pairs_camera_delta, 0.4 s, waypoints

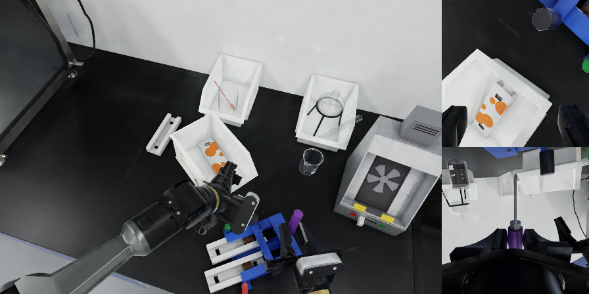R 154 178 636, -18 -77 61, -98 9 -19, 18. L 11 112 680, 31 10 94, -43 90 4, 67. Camera 790, 1 -54 -84

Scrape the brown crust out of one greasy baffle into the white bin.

R: rotation rx=-0.1 ry=+0.0 rz=-0.1 grip=-18 | L: position x=+0 y=+72 z=-5 rotation rx=-13.4 ry=+1.1 rz=-16.4 grip=+1
